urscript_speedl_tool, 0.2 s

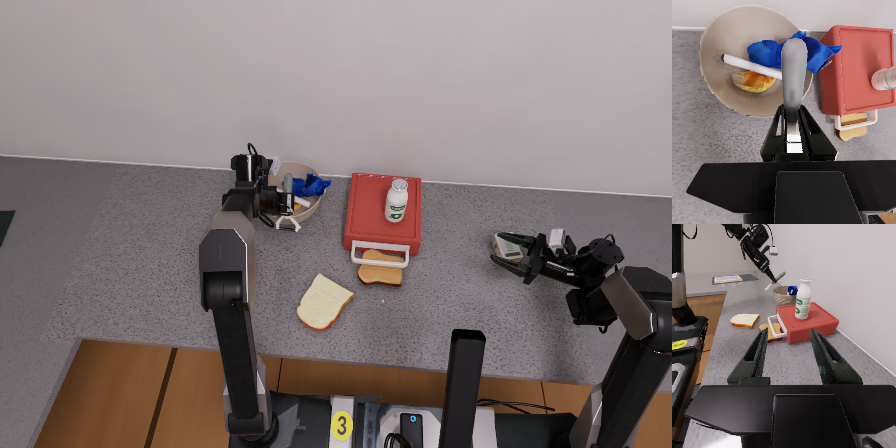R 354 800 436, -91 4 41, 41 0 91, 56. L -130 842 591, 33 77 55, 94 -25 -22, 18. Camera 1002, -1 85 53, 100 1 0

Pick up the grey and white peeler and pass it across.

speedl(in_tool([0.000, 0.000, 0.000, 0.00, 0.00, 0.00]), a=5) # right
rq_move(106) # right
speedl(in_tool([0.006, 0.261, 0.038, -0.74, 0.50, 0.53]), a=5) # left
rq_move(245) # left
